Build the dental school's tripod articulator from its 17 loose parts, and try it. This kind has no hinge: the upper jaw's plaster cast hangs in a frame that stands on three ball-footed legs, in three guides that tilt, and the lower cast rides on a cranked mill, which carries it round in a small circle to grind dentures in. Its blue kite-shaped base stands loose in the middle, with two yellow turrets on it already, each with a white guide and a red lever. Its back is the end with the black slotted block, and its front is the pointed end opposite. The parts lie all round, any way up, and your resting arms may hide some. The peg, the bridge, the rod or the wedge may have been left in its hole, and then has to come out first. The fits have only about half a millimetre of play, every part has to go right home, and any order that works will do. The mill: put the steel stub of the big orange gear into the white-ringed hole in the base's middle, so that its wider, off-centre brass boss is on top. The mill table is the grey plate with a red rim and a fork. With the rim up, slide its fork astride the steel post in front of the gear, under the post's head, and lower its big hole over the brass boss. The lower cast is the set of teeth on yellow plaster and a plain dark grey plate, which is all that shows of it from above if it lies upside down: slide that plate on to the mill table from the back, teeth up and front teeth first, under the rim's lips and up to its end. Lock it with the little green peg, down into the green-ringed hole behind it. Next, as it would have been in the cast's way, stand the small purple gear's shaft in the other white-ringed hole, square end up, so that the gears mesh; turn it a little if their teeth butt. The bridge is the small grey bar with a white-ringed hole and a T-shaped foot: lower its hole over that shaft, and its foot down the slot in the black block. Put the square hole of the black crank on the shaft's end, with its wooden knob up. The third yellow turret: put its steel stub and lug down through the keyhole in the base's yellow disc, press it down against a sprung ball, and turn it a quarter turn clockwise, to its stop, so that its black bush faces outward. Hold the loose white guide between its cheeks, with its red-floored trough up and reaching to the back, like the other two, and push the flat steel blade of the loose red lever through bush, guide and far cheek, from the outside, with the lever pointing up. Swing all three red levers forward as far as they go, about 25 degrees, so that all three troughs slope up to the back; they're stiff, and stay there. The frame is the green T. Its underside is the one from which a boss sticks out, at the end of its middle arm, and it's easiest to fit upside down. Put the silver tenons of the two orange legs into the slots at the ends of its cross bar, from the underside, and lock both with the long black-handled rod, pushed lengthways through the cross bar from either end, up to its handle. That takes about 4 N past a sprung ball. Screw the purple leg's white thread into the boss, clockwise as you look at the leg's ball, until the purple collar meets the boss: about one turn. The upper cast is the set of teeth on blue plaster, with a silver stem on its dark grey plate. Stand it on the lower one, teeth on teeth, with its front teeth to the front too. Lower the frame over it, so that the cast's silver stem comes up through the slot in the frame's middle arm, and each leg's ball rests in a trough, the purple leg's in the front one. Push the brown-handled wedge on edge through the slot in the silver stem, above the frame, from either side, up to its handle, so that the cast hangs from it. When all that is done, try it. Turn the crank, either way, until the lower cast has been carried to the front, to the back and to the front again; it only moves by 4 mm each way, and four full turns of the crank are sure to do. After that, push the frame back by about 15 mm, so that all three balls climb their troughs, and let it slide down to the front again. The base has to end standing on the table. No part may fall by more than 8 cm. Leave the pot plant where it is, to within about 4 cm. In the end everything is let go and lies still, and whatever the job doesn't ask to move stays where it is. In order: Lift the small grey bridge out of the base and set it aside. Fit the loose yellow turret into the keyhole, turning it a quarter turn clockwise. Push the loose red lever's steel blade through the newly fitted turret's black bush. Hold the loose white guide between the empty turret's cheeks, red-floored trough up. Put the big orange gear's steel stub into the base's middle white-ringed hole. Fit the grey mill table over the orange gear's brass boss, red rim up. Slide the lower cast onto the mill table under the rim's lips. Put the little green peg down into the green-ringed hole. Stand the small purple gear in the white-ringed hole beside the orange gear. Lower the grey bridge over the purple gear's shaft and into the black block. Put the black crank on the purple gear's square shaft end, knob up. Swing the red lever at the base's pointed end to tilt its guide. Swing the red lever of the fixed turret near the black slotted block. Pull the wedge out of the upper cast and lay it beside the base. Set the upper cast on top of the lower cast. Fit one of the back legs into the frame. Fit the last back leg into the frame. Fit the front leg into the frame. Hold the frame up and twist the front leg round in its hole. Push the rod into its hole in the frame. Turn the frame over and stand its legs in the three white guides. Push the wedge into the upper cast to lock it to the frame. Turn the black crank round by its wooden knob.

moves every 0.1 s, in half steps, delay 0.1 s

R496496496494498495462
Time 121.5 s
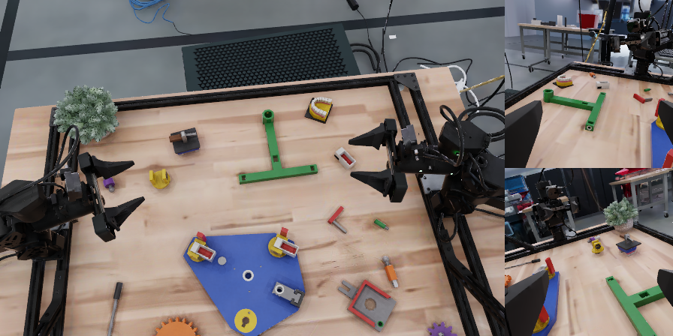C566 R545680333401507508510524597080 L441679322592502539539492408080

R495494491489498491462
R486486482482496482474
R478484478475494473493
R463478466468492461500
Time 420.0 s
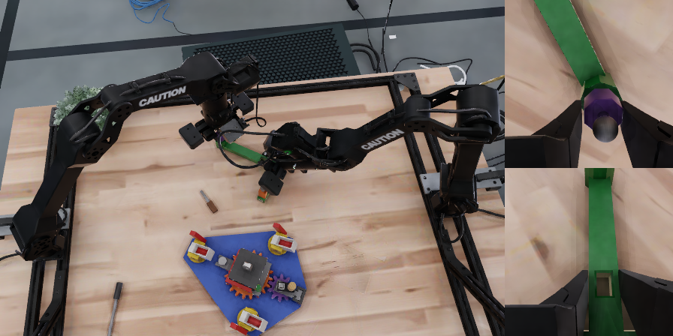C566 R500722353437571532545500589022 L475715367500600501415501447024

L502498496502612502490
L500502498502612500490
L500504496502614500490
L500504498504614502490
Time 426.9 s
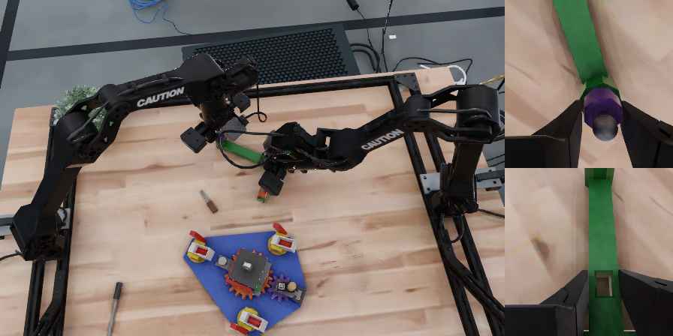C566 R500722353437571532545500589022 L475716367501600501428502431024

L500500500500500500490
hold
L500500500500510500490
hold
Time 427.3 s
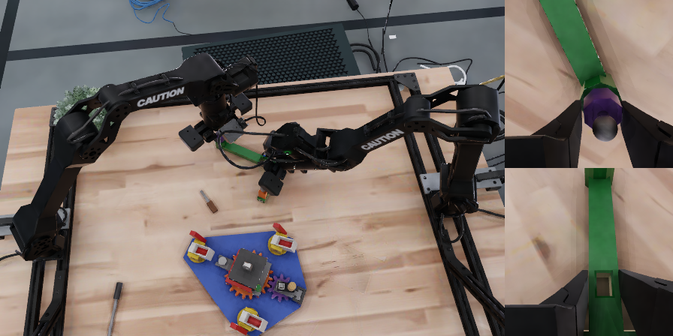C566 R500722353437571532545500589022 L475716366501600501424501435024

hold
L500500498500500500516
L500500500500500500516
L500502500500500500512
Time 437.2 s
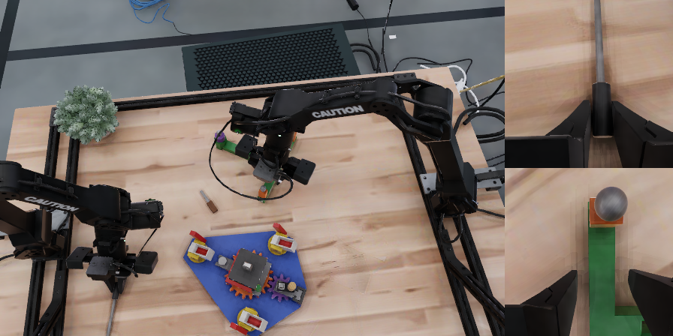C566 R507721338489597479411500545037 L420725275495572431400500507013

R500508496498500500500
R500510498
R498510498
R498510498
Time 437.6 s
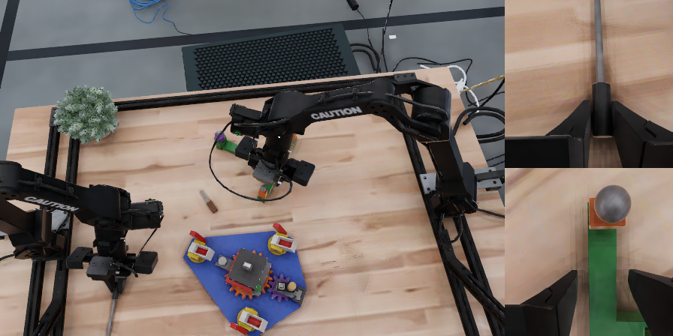C566 R507723337489597478411500546037 L420725275495572431400500507013

R500510496
R498508496
R500508498
R500508498
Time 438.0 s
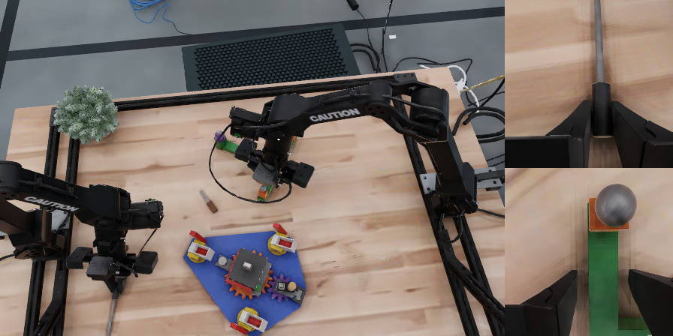C566 R507724337489597478411500545037 L420725275495572431400500507013

R500506498500498502472
R500504500500500500472
R500500500500500500482
R498498498500500500491
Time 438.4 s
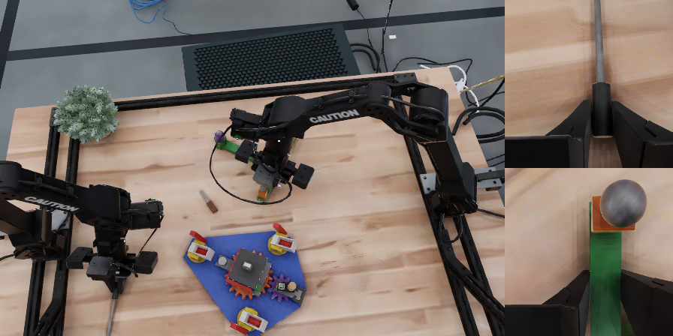C566 R507725337489597478411500545020 L420725275495572431400500507013

R500498500500500500491
R500500500500500500491
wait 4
R498492500 L500492500
R500482500 L500484500
R504470502500510500490 L502466500
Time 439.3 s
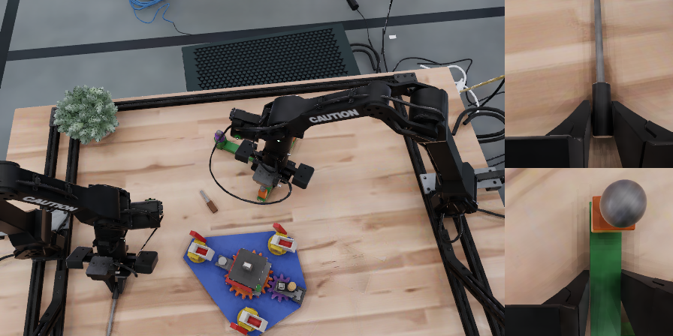C566 R507725337489597478411500545020 L420724275496572431400500507013

R506464505502518498490 L502454500
R517464512503540494490 L504440500
R524464517505558492490 L502432500
R534472522505582492490 L511430507494488499490
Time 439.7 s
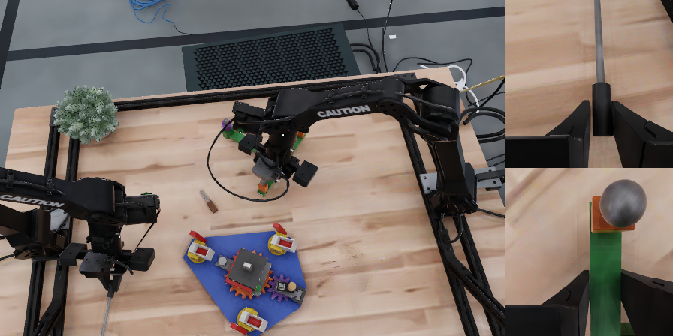C566 R509718338488598482421501561020 L420714275495572431400500507013

R540482526507594495490 L521434512490478497490
R545490529504602498490 L538442524484464494490
R546490527504602500490 L549446533479454492490
R548490527504604504490 L557446552475444489490
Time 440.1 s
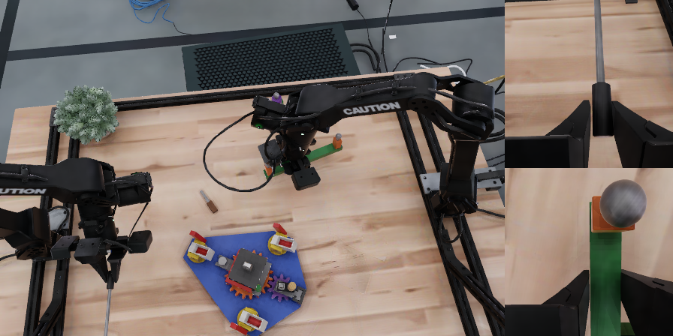C566 R516714343485599496474500597020 L426702278510567426401502488013

R548490525503602508490 L558446562473442485490
R544494523503590510490 L560454578482448482490
R538494520501578512490 L562462587490456481490
R527496515501554510490 L564480603506466482490
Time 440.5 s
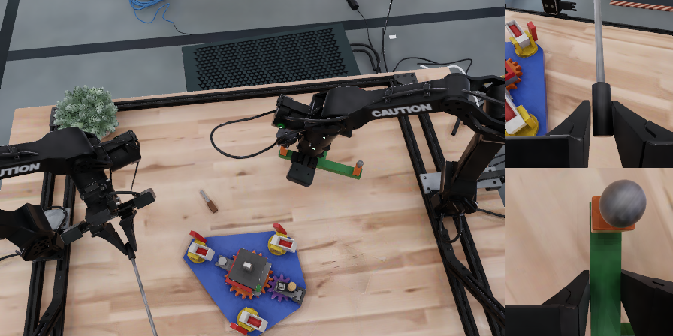C566 R524712348482598511540497592020 L437692292544553428413507452013

R519498510501536508490 L563494611514474483490
R510500505502516504490 L562506619523480486490
L560512623527482489490
L556518626529484491490
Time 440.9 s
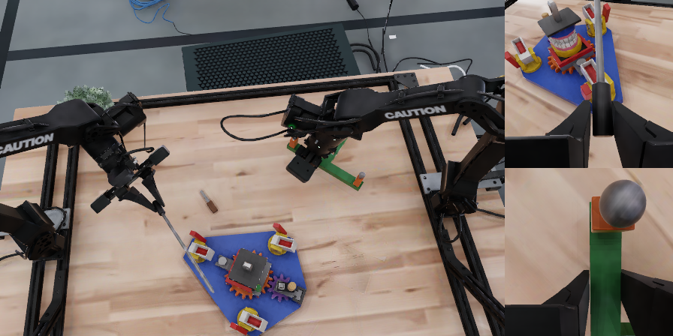C566 R527712350481597516559499581020 L450692314562554443424522439013

L549520628527484491490
L541522631527484493490
L537524632529484493490
L531524634529484493490
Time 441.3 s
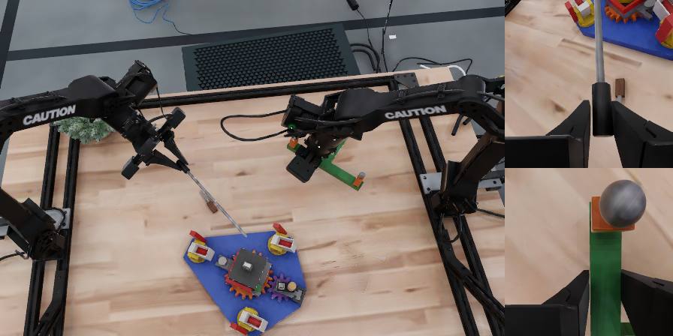C566 R527712350481597516559498581020 L459696340570560461433538436013

L524524637529484493490
L516526636527484495490
L510530636526484497490
L513530626525484492490
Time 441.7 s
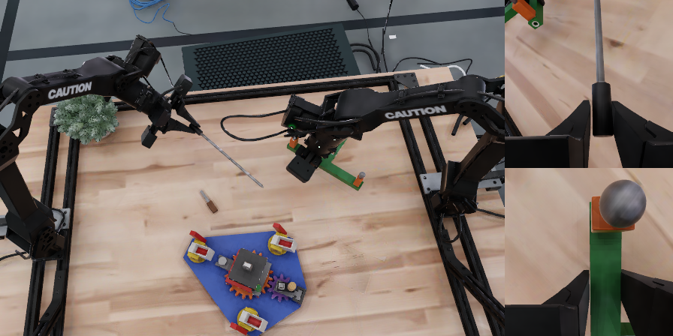C566 R527712350481597516559498581020 L463703367576563481442552438013

L516532616523484488490
L525526587518488484490
L532522564510490481490
L531514531504496482490
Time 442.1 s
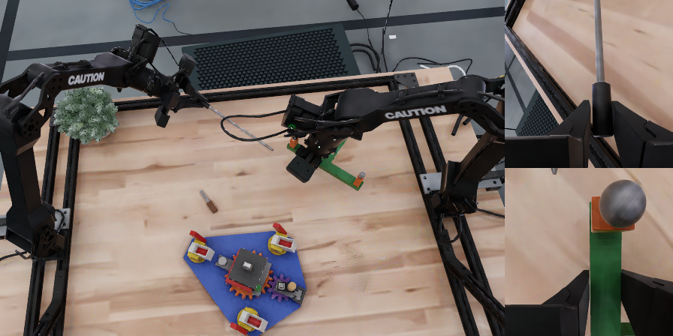C566 R527712350481597516559498581020 L467709388582558498453566441013

L529506509502500484490
L516500500501500492490
L504502498
hold
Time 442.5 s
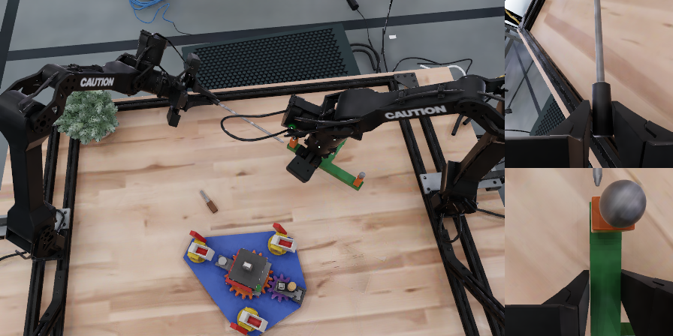C566 R527712350481597516559498581020 L472711390586550500459570441013

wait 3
L504498500
L504498500
L506496499
L508496499502500500490
